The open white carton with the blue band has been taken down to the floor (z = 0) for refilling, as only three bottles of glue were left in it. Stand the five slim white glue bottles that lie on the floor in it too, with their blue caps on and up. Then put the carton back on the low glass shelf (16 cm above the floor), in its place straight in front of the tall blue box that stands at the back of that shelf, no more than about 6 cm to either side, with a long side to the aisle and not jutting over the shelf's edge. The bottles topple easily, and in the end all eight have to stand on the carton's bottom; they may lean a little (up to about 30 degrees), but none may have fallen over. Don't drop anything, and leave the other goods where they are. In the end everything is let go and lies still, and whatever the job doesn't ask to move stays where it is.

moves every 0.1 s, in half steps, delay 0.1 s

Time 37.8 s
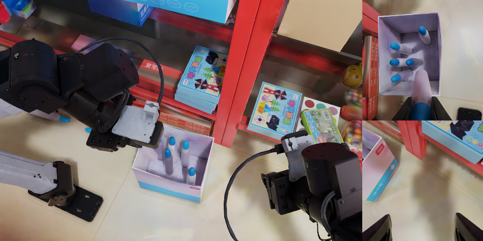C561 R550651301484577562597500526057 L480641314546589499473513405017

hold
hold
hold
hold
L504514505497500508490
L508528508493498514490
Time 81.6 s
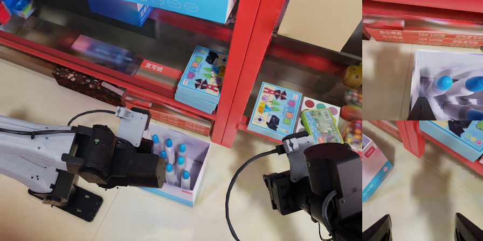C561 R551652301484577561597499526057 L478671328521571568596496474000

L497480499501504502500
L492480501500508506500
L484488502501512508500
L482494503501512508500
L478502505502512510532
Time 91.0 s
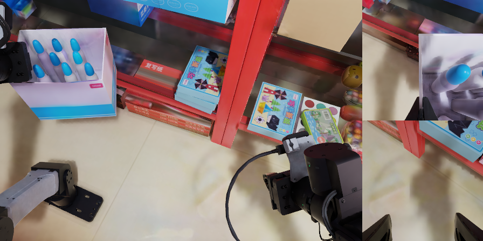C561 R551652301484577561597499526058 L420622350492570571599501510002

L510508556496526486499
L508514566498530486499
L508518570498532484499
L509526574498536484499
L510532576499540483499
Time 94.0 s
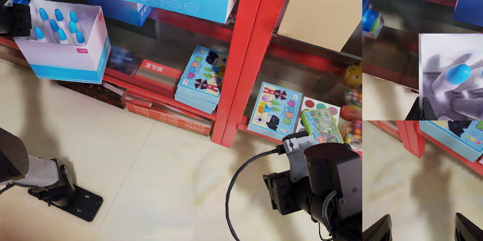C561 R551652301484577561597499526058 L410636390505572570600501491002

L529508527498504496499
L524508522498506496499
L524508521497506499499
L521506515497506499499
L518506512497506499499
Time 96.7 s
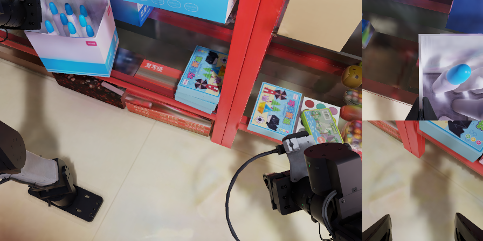C561 R551652301484577561597499526058 L414637395508572569599500489005

L497488499499498498515
L489470500503494497506
L488470503504492498500
L486474504506490498500
L486480502504490498500
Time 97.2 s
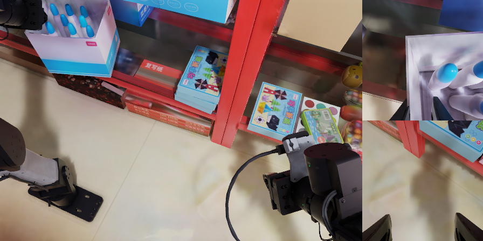C561 R551652301484577561597499526058 L416636395511573568599499485020

L486482502504490498500
L485482500504490498500
L485484500504490498500
L485480485504490498500
L485480469502492499500
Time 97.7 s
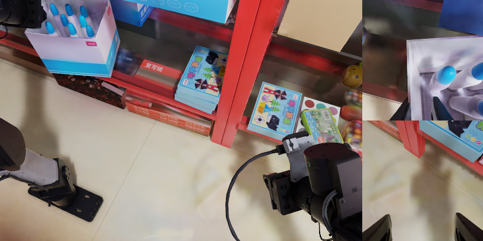C561 R551652301484577561597499526058 L416635395510572568599500485020

L483470444502492499500
L483458427506494500500
L485452426512498497500
L489458431515502494500
L497476434517508489500
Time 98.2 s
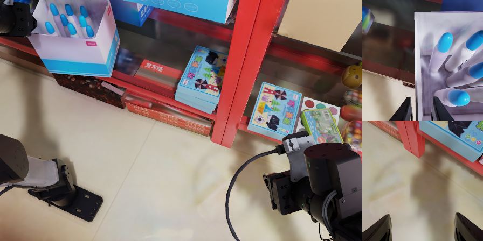C561 R551652301484577561597499526058 L413630383510572569599497489020

L507494434519512483500
L521524435517518484540
L532542441515522485540
L543564452518524490540
L547582457520524496540
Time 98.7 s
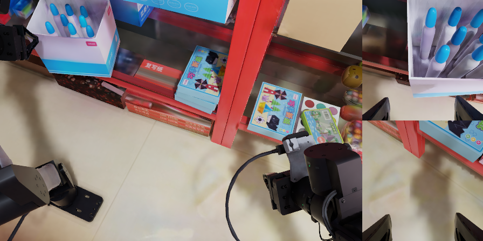C561 R551652301484577561597499526058 L415633370520562576598491481070

L550598460519524499527
L550606464518524501509
L544602482515522500500
L543594493513520501500
L534576508511518500500
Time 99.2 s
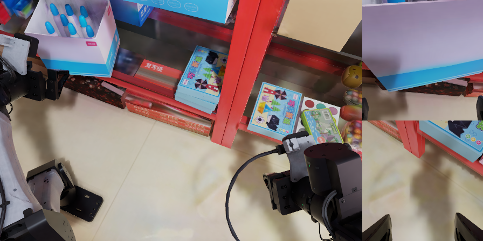C561 R551652301484577561597499526058 L424651365530550582594498467098

L528562515506514500500
L520540522503508497500
L514528524
L508526529494498496500
L503530533490494496500
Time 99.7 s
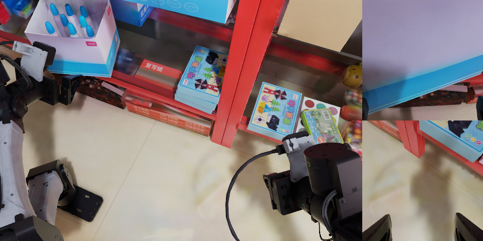C561 R551652301484577561597499526058 L429655369537544582591502458098

L500530537490492498500
L501526539492492497500
L501524539492494497500
L501520539492494497500
L502516540495494498500
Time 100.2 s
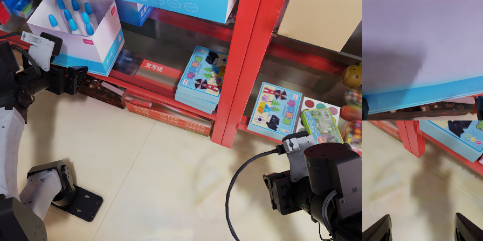C561 R551652301484577561597499526058 L430657377536546581591501458098

L504506542497494499500
L504498542
L503496540
L501496539
L499498535502494499500
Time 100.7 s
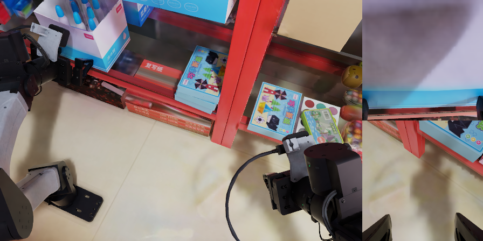C561 R551652301484577561597499526058 L432660386537548579591499458098

L497498529500494500500
L496496528500494500500
L495494524502494499500
L496494521503494501500
L490486502503494501500
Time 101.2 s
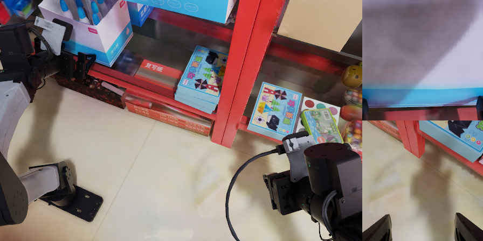C561 R551652301484577561597499526058 L433660390538549579591498458098

L482478484503494501500
L473464461503494501500
L464446445507494501500
L467440447512498502500
L474444452512502502500
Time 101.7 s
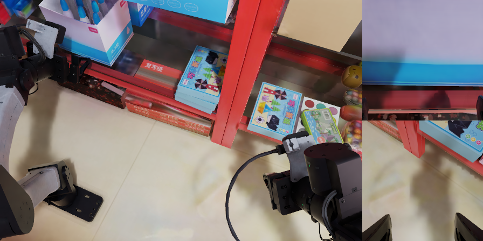C561 R551652301484577561597499526058 L429657383535551578592496461098

L483460464510504502500
L489468474510504502500
L496478484508504503500
L497482493505502502500
L496486495
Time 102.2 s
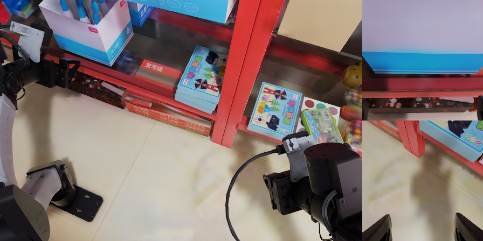C561 R551652301484577561597499526058 L427652377536549579592497460098

L495488498
L495492498
L493492499
L495492498
L497494499
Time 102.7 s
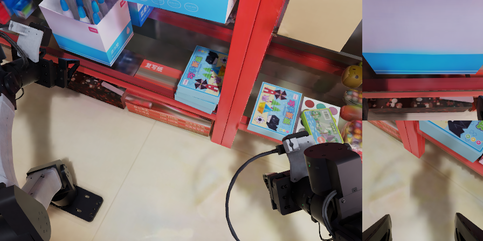C561 R551652301484577561597499526058 L426651377536549580592498460098

L500496500
hold
hold
hold
hold
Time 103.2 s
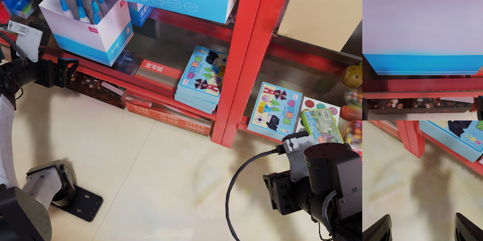C561 R551652301484577561597499526058 L426651376536548580592498460098

hold
hold
hold
hold
hold
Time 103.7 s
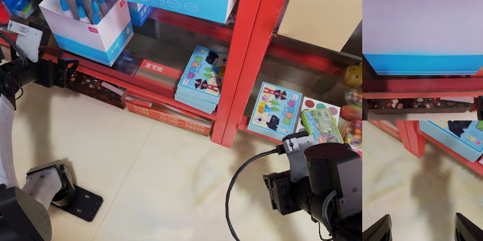C561 R551652301484577561597499526058 L426651376536548580592498460098

hold
hold
hold
hold
hold
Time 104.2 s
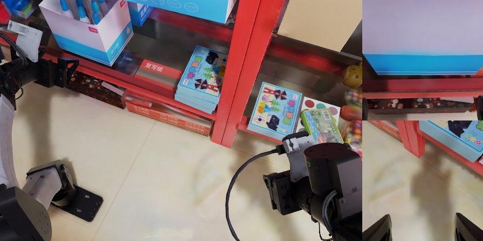C561 R551652301484577561597499526058 L426651376536548580592498460098

done
